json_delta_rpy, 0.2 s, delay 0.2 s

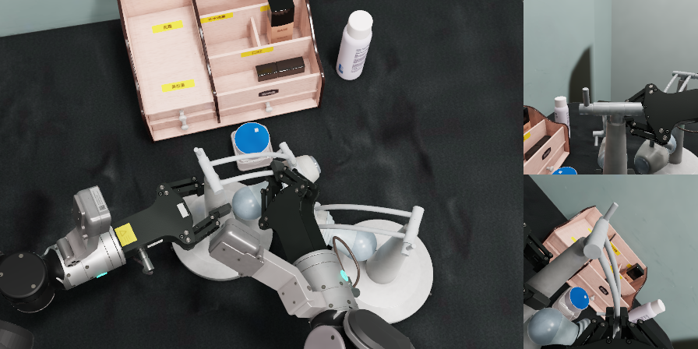R 481 -2 194, 95 19 -26, 32 -63 71, 7. L 465 75 157, 35 -93 -13, -93 -36 0, 30. Camera 181 49 1003, 34 -4 -94, -11 -99 0

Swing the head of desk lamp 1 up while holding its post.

{"right": {"position": {"x": 0.6, "y": -3.6, "z": 8.9}, "rotation": {"roll": -3.8, "pitch": -5.2, "yaw": -3.8}, "grip": 0.06}, "left": {"grip": 0.25}}
